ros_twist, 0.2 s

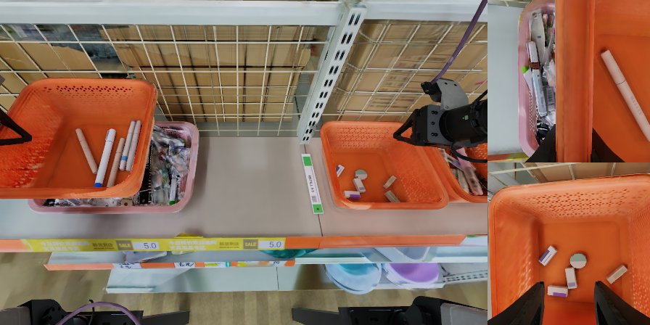R 344 -351 191, 46 14 -88, -1 -99 -16, 35. L 313 409 225, 39 -16 -91, 3 -98 19, 13. Camera 53 4 553, 53 -2 -85, -1 -100 1

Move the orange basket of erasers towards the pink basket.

right_twist: {linear: {x: 0.015, y: -0.136, z: -0.040}, angular: {x: -0.08, y: -0.05, z: -0.03}}
right_gripper: {position: 0.036}
left_twist: {linear: {x: 0.000, y: 0.000, z: 0.000}, angular: {x: -0.01, y: -0.01, z: 0.00}}
left_gripper: {position: 0.000}
